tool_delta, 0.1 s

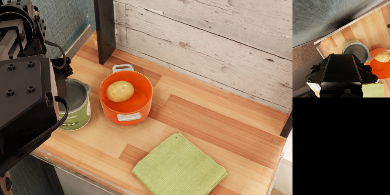R -148 518 374, 0 100 0, 82 0 57, 30. Camera 595, 0 81 58, 100 0 0

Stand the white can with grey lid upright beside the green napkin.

R501500500500500500501
